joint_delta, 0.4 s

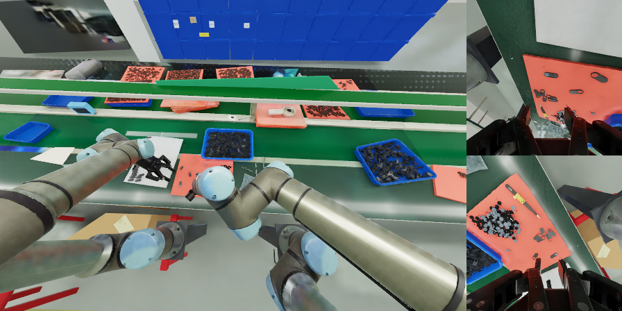R joints 133 -100 128 -144 -81 -7, 225 147 209, 18 40 -90, -81 58 10, 30. L joints 99 -85 127 -99 -128 112, 300 324 108, -32 -67 -67, 94 -13 -32, 55. Camera 95 -11 773, 44 1 -90, 2 -100 0

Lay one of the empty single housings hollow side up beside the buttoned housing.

R500500500500500500499 L560613370764432699499
